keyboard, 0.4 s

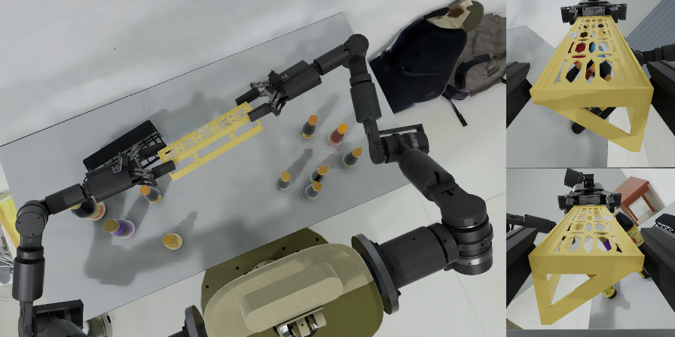R -18 1190 368, -86 0 -51, -38 67 64, 69. L -205 1196 254, 89 14 43, 42 -64 -65, 76. Camera 1503, 0 98 18, 100 0 0

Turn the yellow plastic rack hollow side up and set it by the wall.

R> x17 L> f1 i1 q4 l6 x1
